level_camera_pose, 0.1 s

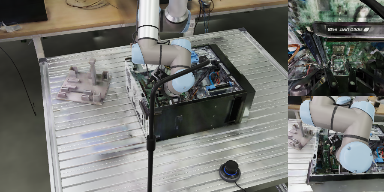R 88 971 1099, -19 77 61, -96 0 -29, 58. Camera 1030, 0 67 75, 100 -1 0
R522743525481577561404500471058

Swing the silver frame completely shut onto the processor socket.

R522742525482579559404499471057
